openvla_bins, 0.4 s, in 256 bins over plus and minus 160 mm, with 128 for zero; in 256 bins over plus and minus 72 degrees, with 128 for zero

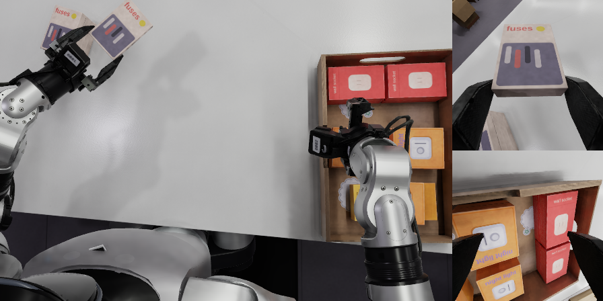R 194 -35 623, 6 -33 94, 2 -94 -33, 77. L -200 -173 645, 58 -66 47, 64 73 23, 57. Camera 740, -13 -7 -99

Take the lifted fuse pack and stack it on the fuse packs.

187 193 114 104 134 130 255 59 118 158 111 150 93 129
